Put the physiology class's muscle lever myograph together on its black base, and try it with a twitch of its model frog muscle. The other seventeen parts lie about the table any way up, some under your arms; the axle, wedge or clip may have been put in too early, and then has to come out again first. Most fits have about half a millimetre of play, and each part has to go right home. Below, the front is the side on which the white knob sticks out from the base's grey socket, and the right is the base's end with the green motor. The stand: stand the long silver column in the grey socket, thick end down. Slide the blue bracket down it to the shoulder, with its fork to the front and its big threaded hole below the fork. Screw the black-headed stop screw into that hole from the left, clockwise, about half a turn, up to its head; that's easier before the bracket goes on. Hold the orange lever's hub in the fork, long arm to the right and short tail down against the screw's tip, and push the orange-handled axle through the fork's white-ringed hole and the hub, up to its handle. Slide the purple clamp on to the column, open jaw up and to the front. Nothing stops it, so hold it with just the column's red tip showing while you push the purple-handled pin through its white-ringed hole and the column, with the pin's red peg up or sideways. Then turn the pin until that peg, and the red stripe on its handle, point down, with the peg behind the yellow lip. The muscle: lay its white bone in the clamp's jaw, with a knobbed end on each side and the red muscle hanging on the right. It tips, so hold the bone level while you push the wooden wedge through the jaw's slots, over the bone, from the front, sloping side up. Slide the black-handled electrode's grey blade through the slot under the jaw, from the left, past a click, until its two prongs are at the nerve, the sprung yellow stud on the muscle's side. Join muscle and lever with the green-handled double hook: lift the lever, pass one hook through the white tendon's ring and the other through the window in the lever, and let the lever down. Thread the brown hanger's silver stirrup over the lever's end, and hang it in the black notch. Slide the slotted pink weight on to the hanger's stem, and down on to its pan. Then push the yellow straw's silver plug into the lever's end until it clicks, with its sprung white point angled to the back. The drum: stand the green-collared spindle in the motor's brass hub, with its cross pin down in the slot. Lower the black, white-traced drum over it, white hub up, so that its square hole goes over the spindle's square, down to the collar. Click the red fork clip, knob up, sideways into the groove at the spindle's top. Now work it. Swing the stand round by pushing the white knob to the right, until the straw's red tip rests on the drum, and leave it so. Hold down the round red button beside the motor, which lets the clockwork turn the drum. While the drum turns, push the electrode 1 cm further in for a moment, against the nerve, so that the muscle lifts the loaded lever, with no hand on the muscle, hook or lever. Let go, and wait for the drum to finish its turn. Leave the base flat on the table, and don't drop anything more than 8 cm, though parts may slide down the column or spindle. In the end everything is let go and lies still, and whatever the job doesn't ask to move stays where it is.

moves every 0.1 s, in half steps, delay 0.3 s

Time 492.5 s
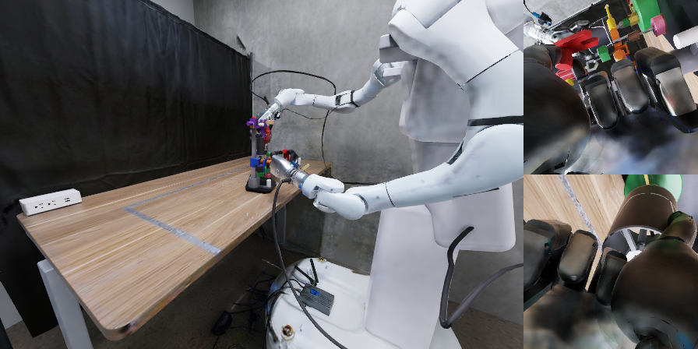C515 R497522514500600495600500505081e617471532 L522527441526474593409525533012e607512337

R501504502
hold
hold
R501506502
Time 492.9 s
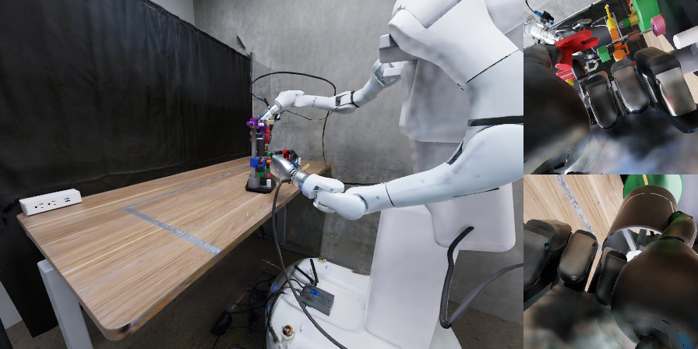C515 R497524514500600495600500505081e617472532 L522527441526474593409525533012e607512337

R501510502
R501514502
R501514502
R501514502
R502516499
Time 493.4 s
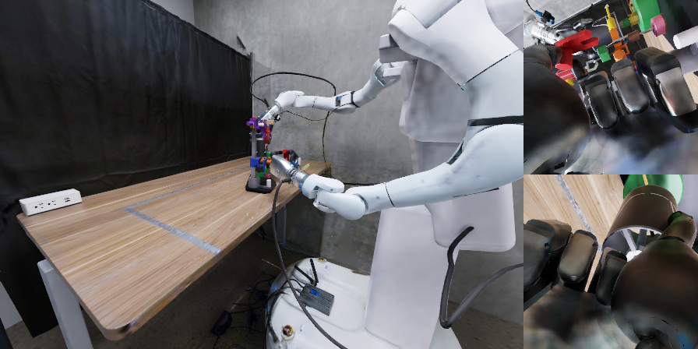C515 R497525514500600495600500505081e617472532 L522527441526474593409525533012e607512337

R500500500
hold
hold
hold
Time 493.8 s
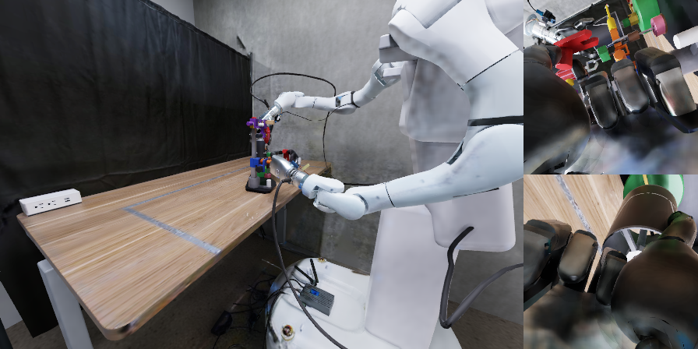C515 R497525514500600495600500505081e617473532 L522527441526474593409525533012e607512337

hold
R501502502
hold
hold
hold
hold
hold
R501504502
R501508502
R500510500
R500514500
R500500500
hold
hold
hold
hold
R500502500
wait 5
R502504499501500497490
hold
hold
hold
hold
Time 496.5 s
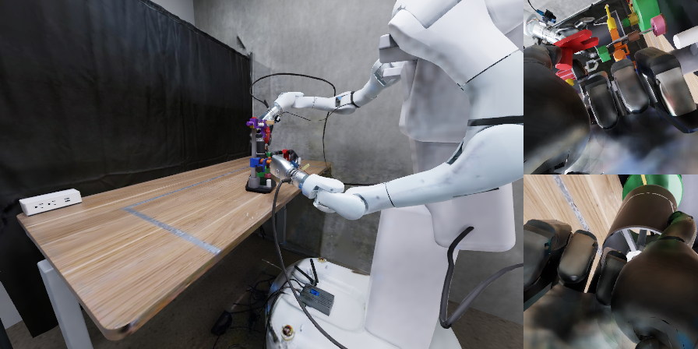C515 R497526514501600495600499505081e617473532 L522527441526474593409525533012e607512337

R500500500
R500504500
R500506500
R500508500
R500506500
R500504500
hold
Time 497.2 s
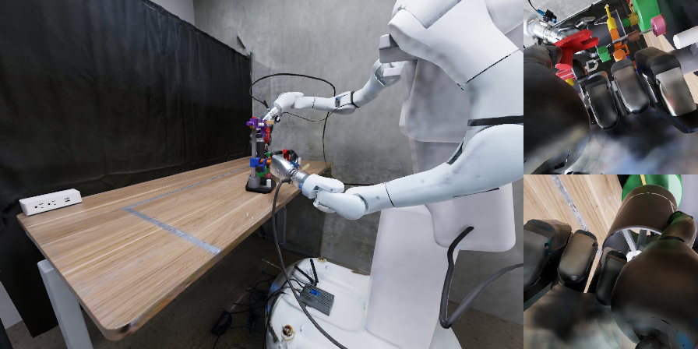C515 R497527514501600495600499505081e617473532 L522527441526474593409525533012e607512337

hold
R500502500500500500517
R500502500500500500517
R500502500500500500516
hold
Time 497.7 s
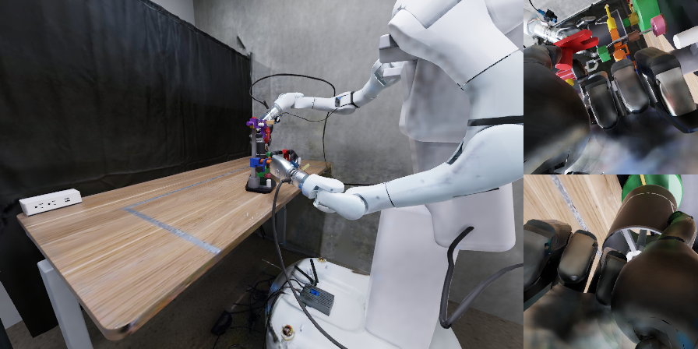C515 R497527514501600495600499505085e617473531 L522527441526474593409525533012e607512337

hold
hold
hold
hold
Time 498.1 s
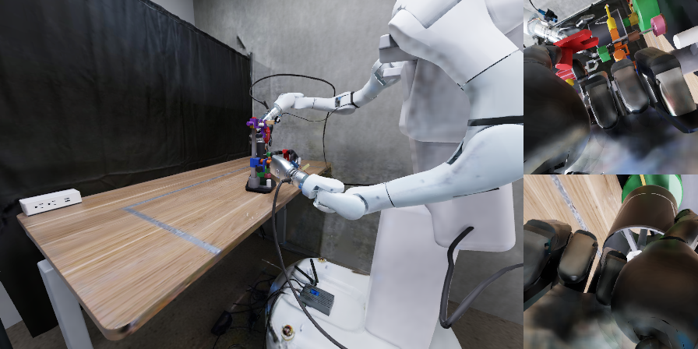C515 R497527514501600495600499505093e617472532 L522527441526474593409525533012e607512337

hold
R500476500
R500454500
R497436499
R497434502
R497460502
R498482504
R501496502
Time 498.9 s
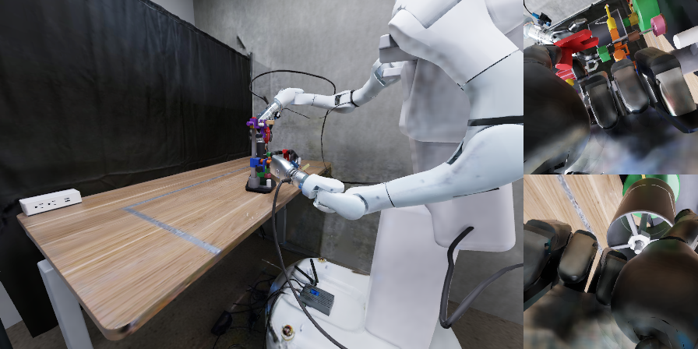C515 R497518514502600495600498505093e616471532 L522527441526474593409525533012e607512337

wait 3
R472462491494508513500 L511456514497496511491
R444426480487516524500 L524412528493492523491
R436414475483520529500 L525380529491490528491
R442424474483520529500 L521376527490492530491
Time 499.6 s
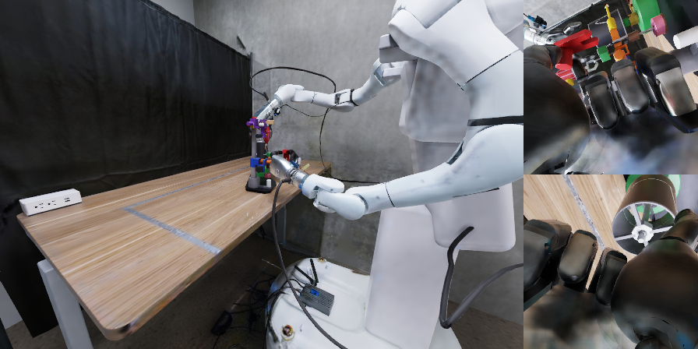C515 R495514514499600494600501503093e616470532 L523526442526477594408524532012e610511337

R462448479484516524460 L512390521490494527491e521482485
R475464482486512520460 L505406516491496524491e506490483
R482472485488512519460 L505420516489498521491
R489480490493508511460 L503444510494498513491
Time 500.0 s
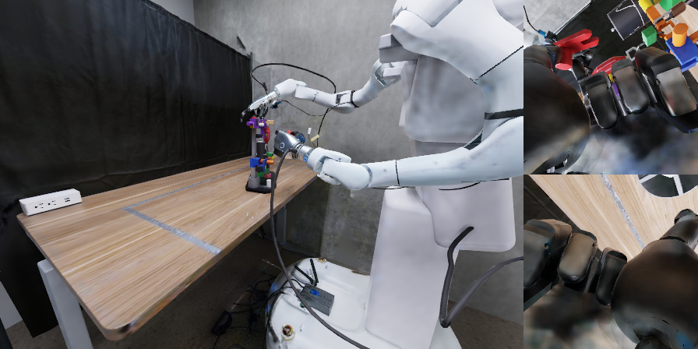C515 R483499509478596484597520488072e617472532 L527504448524489596403507525012e616507337

R495486491491510512472 L497444511492498514491
R493482492488514519500 L489440516484500519491
R496488489488512519500 L488424514486500523491
R505494490487512522500 L479428520482500525491
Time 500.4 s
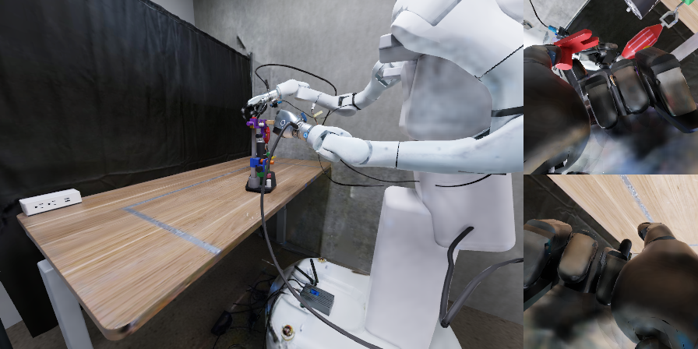C515 R480494508466592479593529479008e621476531 L527493450523499597403499523012e616507336

R514496492485516525500 L473434528475502524491e424536506
R514504492489512516500 L476448519483502518491e436530501
R526512489487512517500 L474460527483502518491
R536512494485516525500 L464478545471502518491
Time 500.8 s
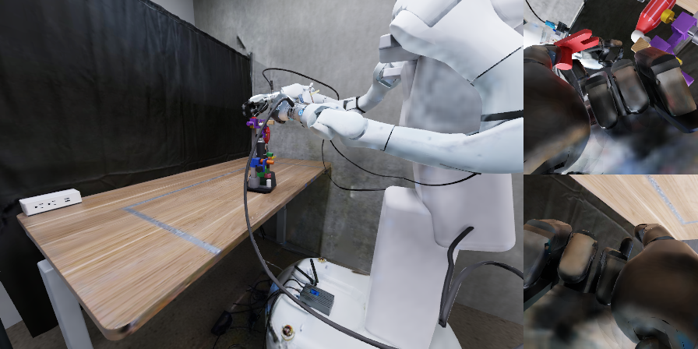C515 R481492506449583475584542466009e628482528 L523481455523518596404488525012e609511337

R557530494482516525500 L461478559471504518491
R564536494484514524500 L466484564474504515491
R553530499487510517500 L476498554478502511491
R555532498488508514500 L484508554481502507491e407506535
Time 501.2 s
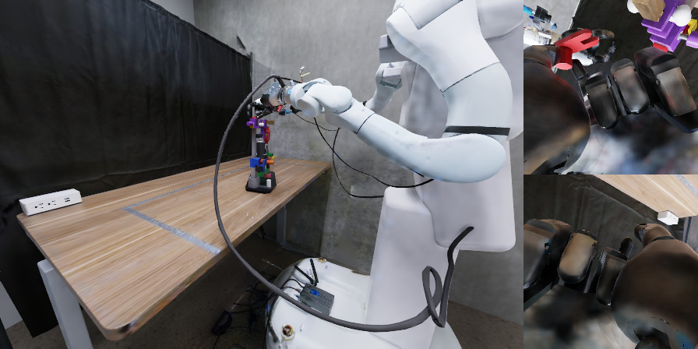C515 R487494505435571473573550454009e640488524 L516477462521537590406482529012e591517342

R561528501490510518500 L483520561478502506491e406502538
R569536498490510518500 L481526570476502507491
R547528497492506510500 L492516549486502504491
R548526499493504509500 L496522547488500503491
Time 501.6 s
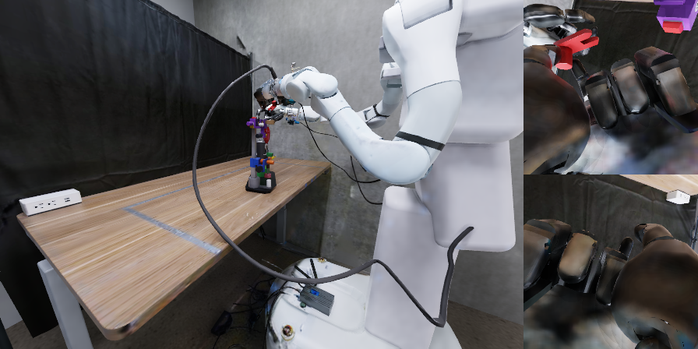C515 R498498505423558473562556444009e654491519 L510479473518553583407482532012e572520350

R559520502494506513500 L489532556483498503491
R571534502492508514500 L490536569480500502491
R549526501493504509500 L497524549487502501491
R550524502495504508500 L497526549488502500491e461488535
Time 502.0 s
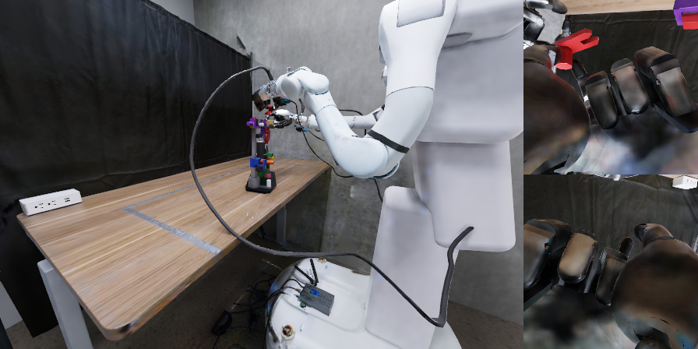C515 R509503505417549474554558439009e665492514 L507484483516563576407483533012e560520359

R561520505496506512500 L491534555485498502491
R572532503493506511500 L492542565482498501491
R550526502494504506500 L500530547488500500491
R521512504 L497530546489500502491
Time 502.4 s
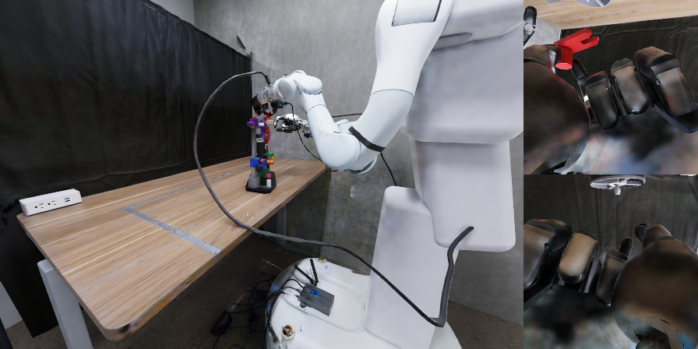C515 R520506505412541475546560435009e674490510 L505490493514570570407485534012e553518368

R504500502 L492536554487498501491
L495544566484498500491
L497532546489498502491
L499532545489498502491
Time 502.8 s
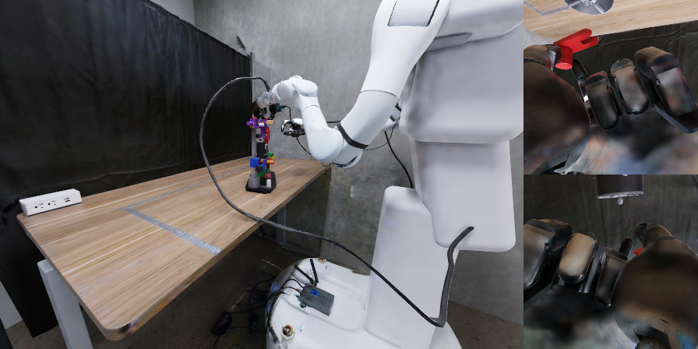C515 R526510506411538476544559432009e678489507 L504496503513576564407488534012e548515376

L494538552487496501491e481478546
L497538558487498501491e481474551
L498530543489498502491
L497530530492498502491
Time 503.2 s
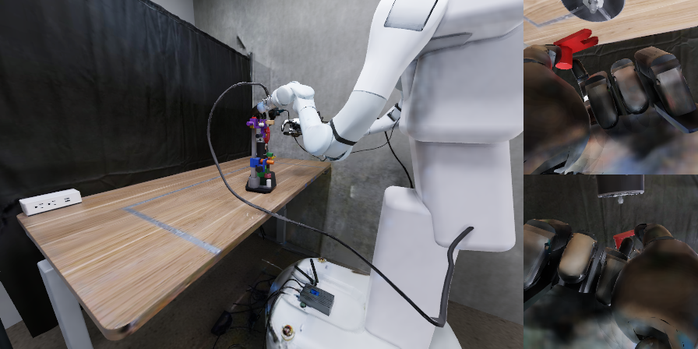C515 R526509506411538476544559432009e678489507 L503504515512582557406491533012e546512387

L493532520494498501491
L493530516
L495522515496500500491
L497518511
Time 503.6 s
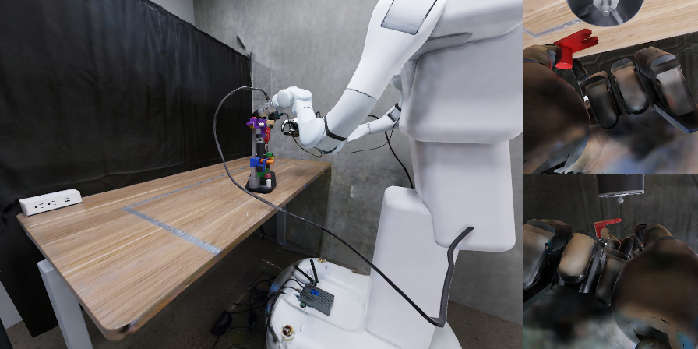C515 R526509506411538476544559432009e678489507 L503510520510584553406492532012e545509392

L499514510
L498514508497498499491
L501514509
L498514508497500502491
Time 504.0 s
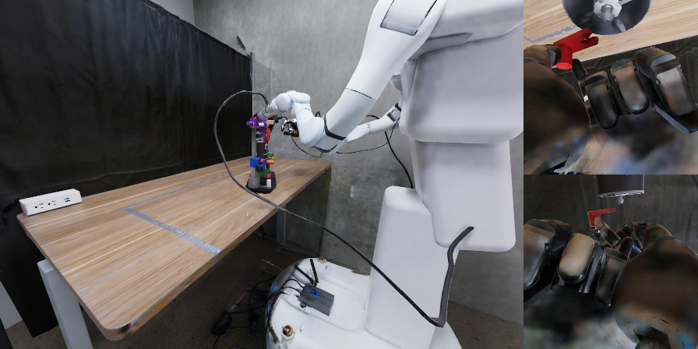C515 R526509506411538476544559432009e679489507 L501513522510585551406492532012e545509394

L497512507
L498504504
hold
hold
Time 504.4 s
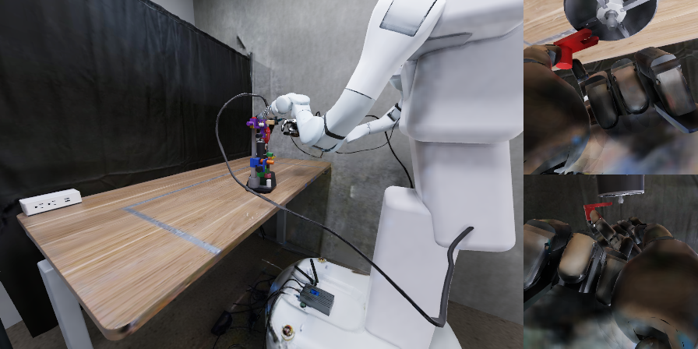C515 R526509506411538476544559432009e679489507 L501516524510586550405492532012e545508395

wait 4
L500504496
L499506491500498500491
L497508488
L496508486498498501491
L493508485499498503491
L496508486
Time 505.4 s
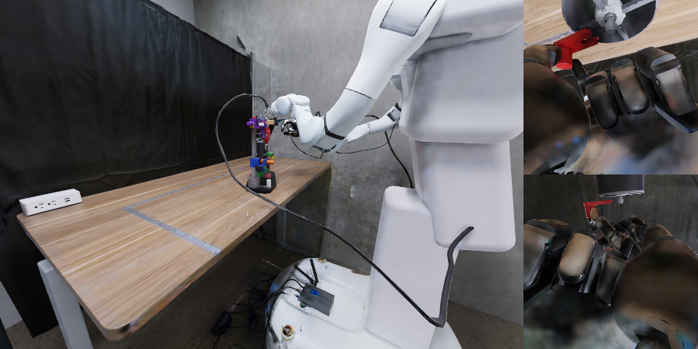C515 R526509506411538476544559432009e679489507 L501517523510586550405492531012e545509394

L499508491
L498502497
hold
hold
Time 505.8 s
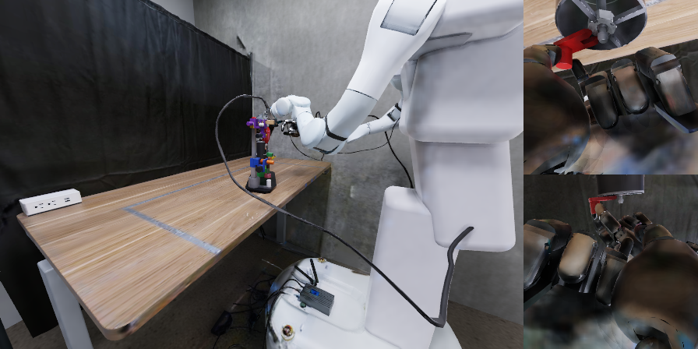C515 R526509506411538476544559432009e679489507 L501518521508586550405492531012e546510393

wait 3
L498500497499494503491
L498500497498492504491
L504502500
L503502498
L498500492
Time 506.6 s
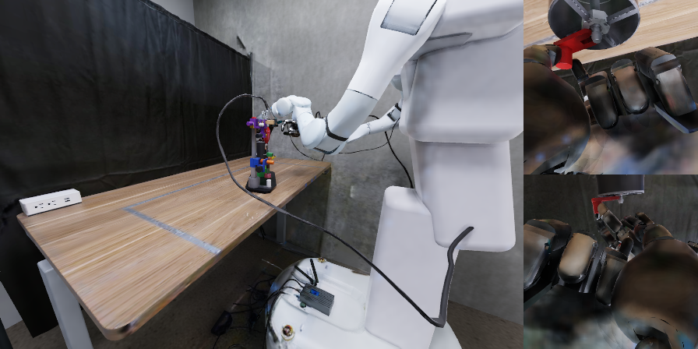C515 R526509506411538476544559432009e679489507 L500518520505587549404490527012e546510393

L497500490
L497500490
L497500490
L497500495
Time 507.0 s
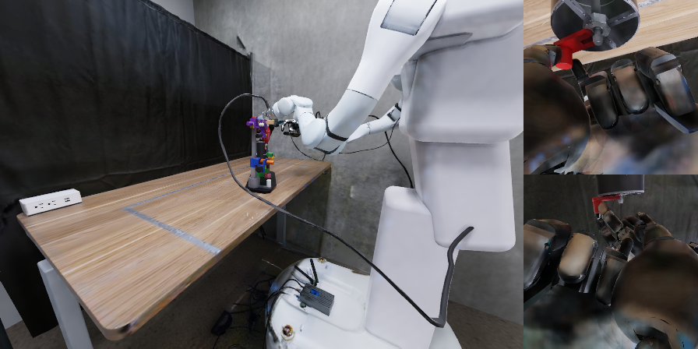C515 R526509506411538476544559432009e679489507 L500518519505587549404490527012e546510392

hold
hold
hold
L501502497
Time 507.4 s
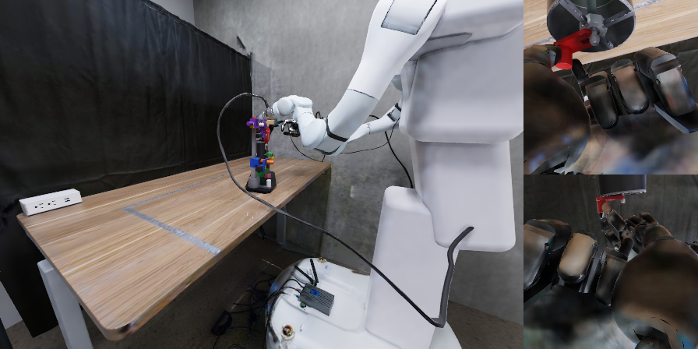C515 R526509506411538476544559432009e679489507 L499518518505587549404490527012e546510391

L501502497
L499502494
L498502492
L496502489
L496502489
L496502489
L496502489
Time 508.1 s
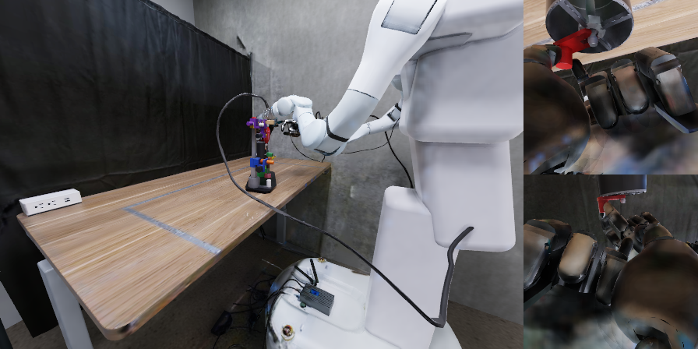C515 R526509506411538476544559432009e679489507 L499518517505587549404490528012e546511390

L496502493
hold
hold
hold
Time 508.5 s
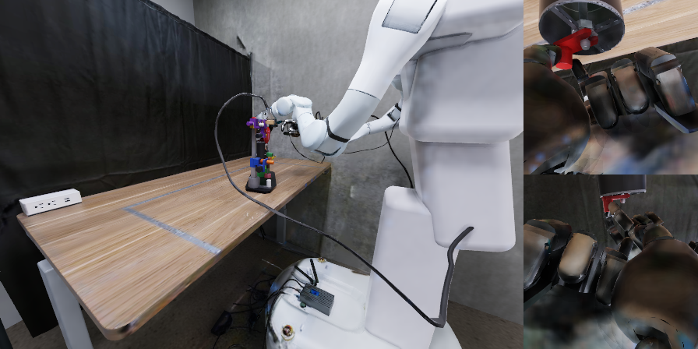C515 R526509506411538476544559432009e679489507 L498518515505587549404490527012e546511389

L501502497
L500502496
L500502496
L498500497
L498502497
L498502497
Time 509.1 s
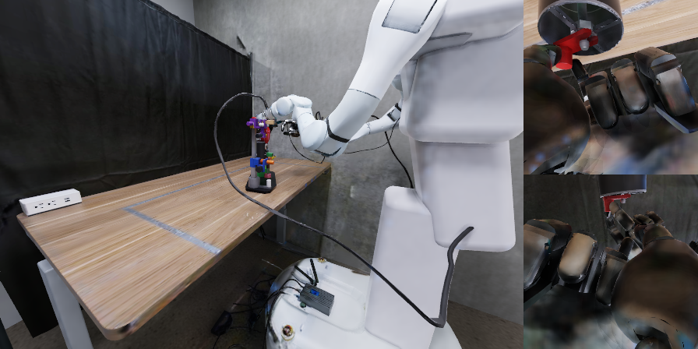C515 R526509506411538476544559432009e679489507 L498518515505587549404490528012e546511389

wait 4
L497502499500498500524
L497502499500498500524
L498502501500498500517
hold
L507478515
L513460525
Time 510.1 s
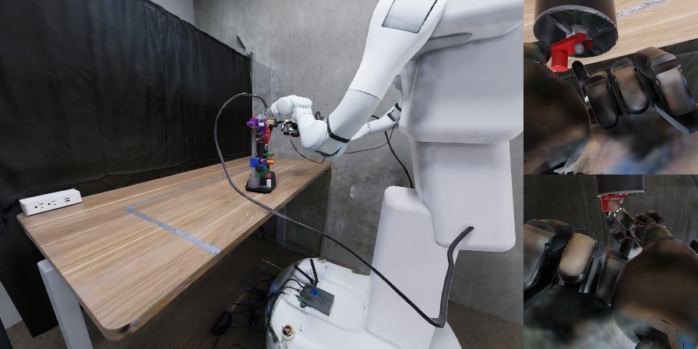C515 R526509506411538476544559432009e679489507 L498519515505587549404490527030e545511389

L516446535
L516448535
L511468522
L506486510
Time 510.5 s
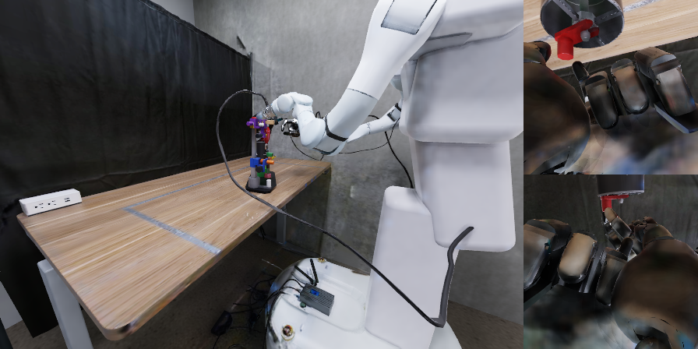C515 R526509506411538476544559432009e679489507 L499513518505587549404491526030e545509392

hold
hold
L502498503
hold
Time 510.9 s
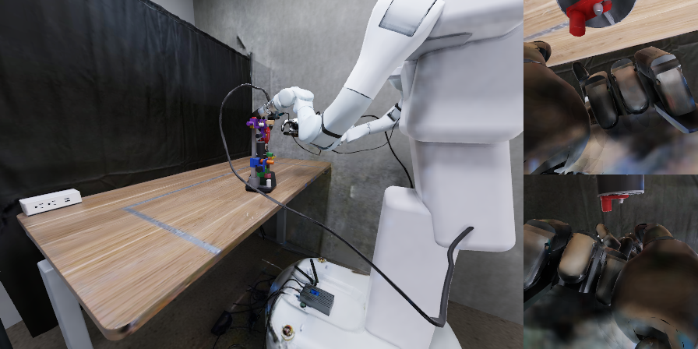C515 R526509506411538476544559432009e679489507 L500509520505587549404490526030e544507396

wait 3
R495528508498500489500 L479478492500498507500
R489554516497500479500 L459458483499494514500
R487568524496500474500 L449446477500492519500
R490540515498500485500 L471466487500496512500
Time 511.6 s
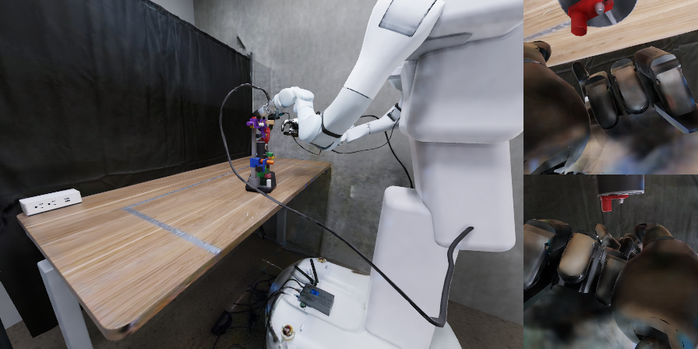C515 R526511506412540475545558432009e678489508 L500508520503587549404489526030e543506396

R484536519498500485500 L472470484500496512500
R473548525496498477500 L461466474501494513500
R468556536496500474500 L448454468500492516500
R478530522498500485500 L467470480501496509500
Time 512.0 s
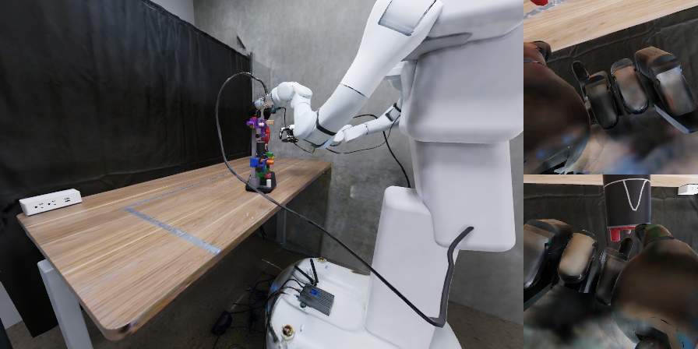C515 R524521509418551474553549431009e676489509 L492500517492587548405479522030e539505395

R476528522498500485490 L467474476501496509468
R466538530497498479490 L458474465500494512468
R459544541496500474500 L445464456502492515493
R473524525498500485500 L467476473502496508500e475492478
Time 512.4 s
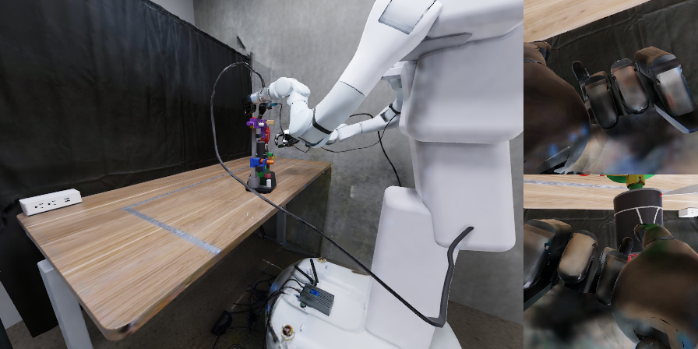C515 R519530514426562472560540430000e670490512 L484494512483586548406471519008e535503393

R474518523496500486500 L467482468502496508500e476494472
R470528527494498478500 L461482458501496509500
R462530537496500474500 L453480449502494511500
R473514525499500487500 L469486467501496506500
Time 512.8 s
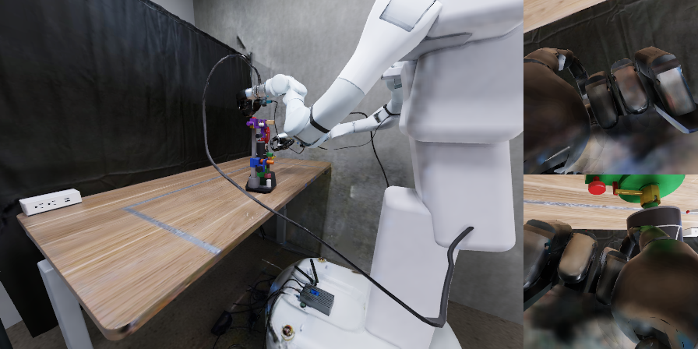C515 R513537520436571470565529430000e663491515 L476489505474584548408464514000e531503387

R481512519498500485500 L471496464503496505500
R482520520496500477500 L466498451503496505500
R473516528497500476500 L455500436503494505500
R481506519499500487500 L472496461
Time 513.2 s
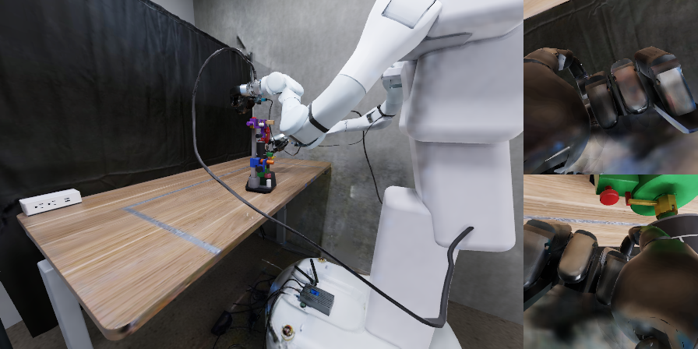C515 R508542525447578468569518430000e655492518 L469486497468582548410458511000e528503381

R491514512497500488500 L475504459504498502500
R499528510496498481500 L474510448
R497532514497500479500 L462516429504496502500
R495516510498500489500 L478504455
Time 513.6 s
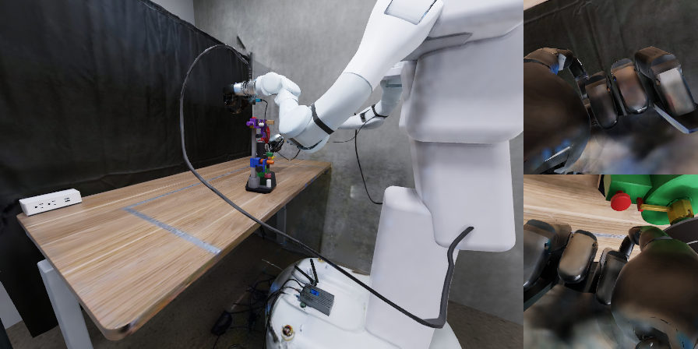C515 R505545529457584466571508430000e648492521 L462486488464579549411455508000e528504372

R497504502 L483514456504498500500e504502453
L482522448505502497500e509502437
L473530428505498497500
L484516454
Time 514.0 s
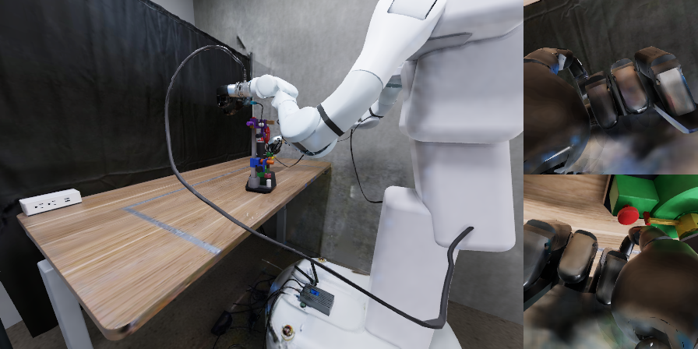C515 R504549530465586464571500430000e644492522 L457488478463578551411454506000e530506362

L490522457503500498500
L495532449506504494500
L488544430505502492500
L491524454
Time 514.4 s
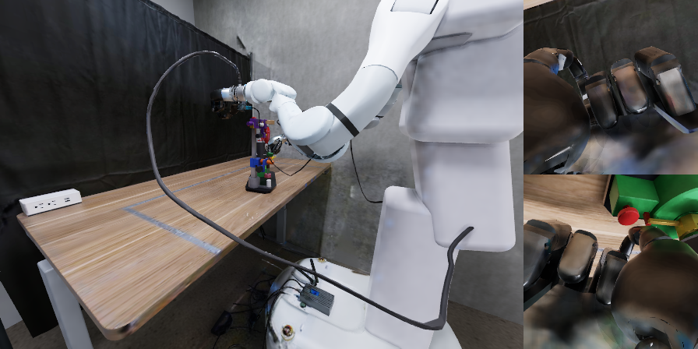C515 R504549530465586464571500430000e644492522 L454493469465577553410456505000e533507351

L498526457504500495500
L506538456509504492500
L504554441507504489500
L500534458503502493500e524492455
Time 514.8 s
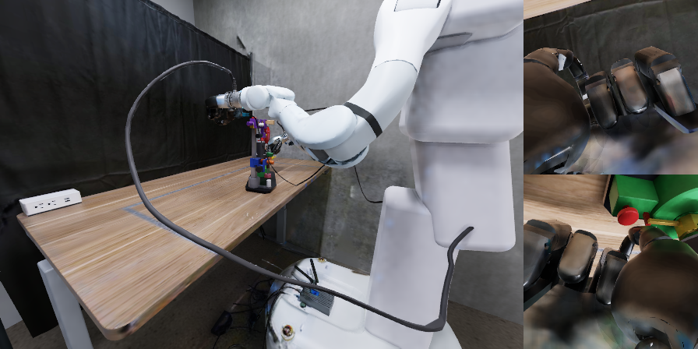C515 R504549530465586464571500430000e644492522 L453501458470576558408460505000e540507340

L504534460505502492500e524490458
L517544462508506490500
L521562453508508486500
L509540464504504491500
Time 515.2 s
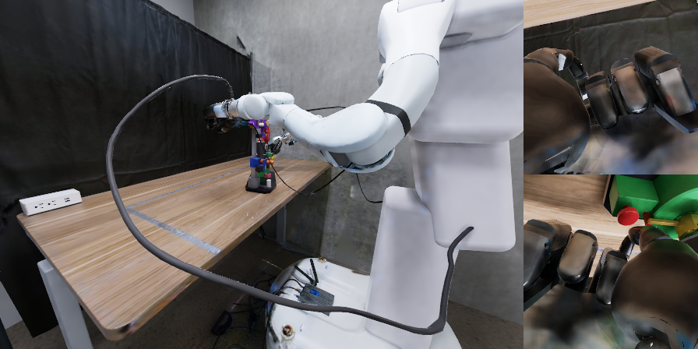C515 R504549530465586464571500430000e644492522 L454507452475575561407465506000e546507332

L511538468504502491500
L526544473509508488500
L535566465509510483500
L516542472504504491500
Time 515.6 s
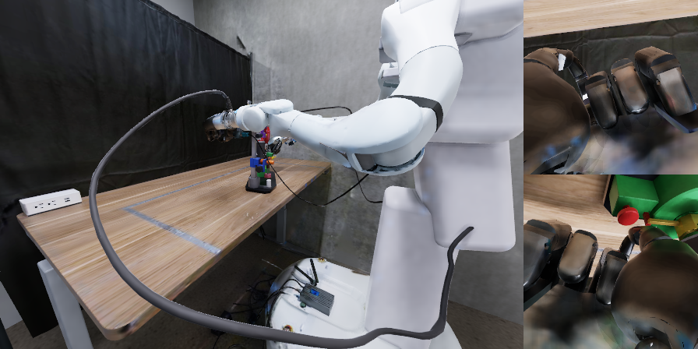C515 R504549530465586464571500430000e644492522 L458516445484573566405471508000e553506326

L520540479504504491500
L535544484509508488500
L545562478510510482500e520486472
L526542482504506488500e508486479
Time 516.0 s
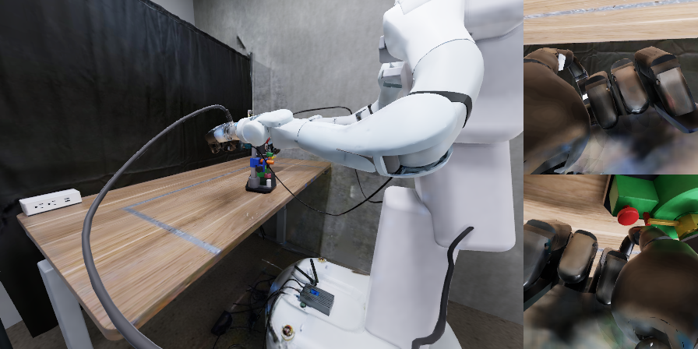C515 R504549530465586464571500430000e644492522 L463525441494571570403479513000e558505321

L527540486503506489500
L540544492508510486500
L549560489509512483500
L532540490505506490500
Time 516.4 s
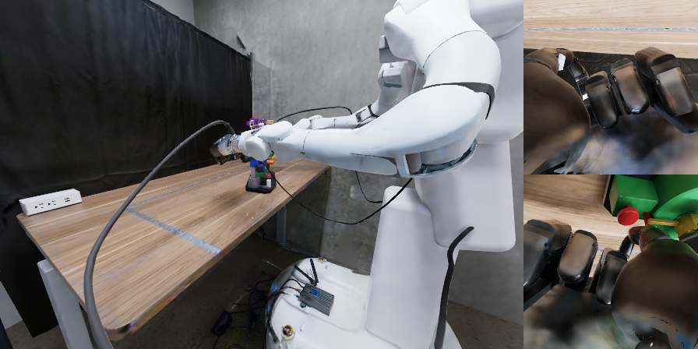C515 R504549530465586464571500430000e644492522 L471534439504567574402487517000e561503318

L535538496504506488500
L547540500508510486500
L557556498509512483500
L537540499504508488500
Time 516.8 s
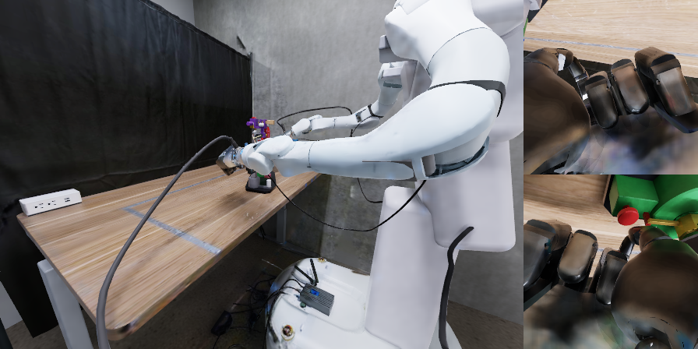C515 R504549530465586464571500430000e644492522 L478542438515563577403494523000e564504317

L536536502504508488500e496498500
L548536506508510486500
L554546505508510486500
L538534505505508490500
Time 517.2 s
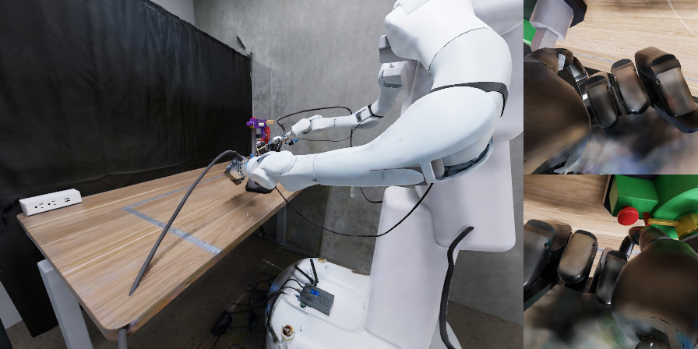C515 R504549530465586464571500430000e644492522 L487550438525557578404502530000e565504318

L528524509505506492500
L524516513505504492500
L527516514503504493500
L522512513501504495500
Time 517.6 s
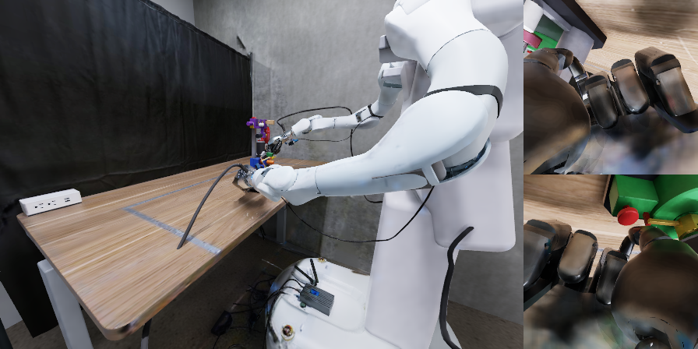C515 R504549530465586464571500430000e644492522 L495557439534552579407507535000e565505319

L518510510502504496500
L514508508
L513508506502502496500
L511506507
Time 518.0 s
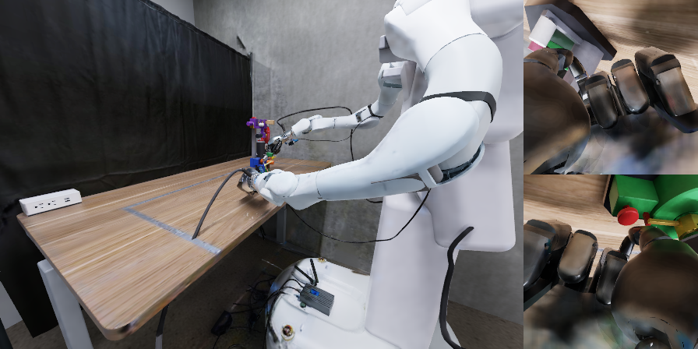C515 R504549530465586464571500430000e644492522 L500560442538549579408510538000e565507321

L511506507502502496500
L510506505
L507504503
hold
